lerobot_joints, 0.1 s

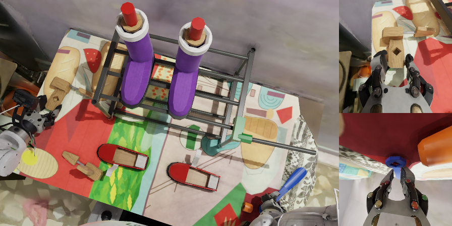R joints -170 64 93 -118 -79 0 58, 248 -354 17, 38 -27 -88, 57 82 -1, 18. L joints 39 -21 32 -82 -3 8 49, 332 454 29, 85 -11 -51, -14 -99 -1, 45. Camera 221 -5 960, 21 7 -98, 30 -95 0
{"right_j1.pos": -169.8, "right_j2.pos": 63.8, "right_j3.pos": 93.2, "right_j4.pos": -118.2, "right_j5.pos": -79.2, "right_j6.pos": 0.0, "right_j7.pos": 57.6, "right_grip.pos": 15, "left_j1.pos": 39.3, "left_j2.pos": -21.4, "left_j3.pos": 32.4, "left_j4.pos": -81.8, "left_j5.pos": -3.3, "left_j6.pos": 7.7, "left_j7.pos": 48.8, "left_grip.pos": 38}

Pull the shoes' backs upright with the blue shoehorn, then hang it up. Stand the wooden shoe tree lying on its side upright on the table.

{"right_j1.pos": -169.8, "right_j2.pos": 63.8, "right_j3.pos": 93.2, "right_j4.pos": -118.2, "right_j5.pos": -79.2, "right_j6.pos": 0.0, "right_j7.pos": 57.6, "right_grip.pos": 0, "left_j1.pos": 33.9, "left_j2.pos": -14.6, "left_j3.pos": 33.3, "left_j4.pos": -89.2, "left_j5.pos": 4.1, "left_j6.pos": 10.7, "left_j7.pos": 42.3, "left_grip.pos": 0}
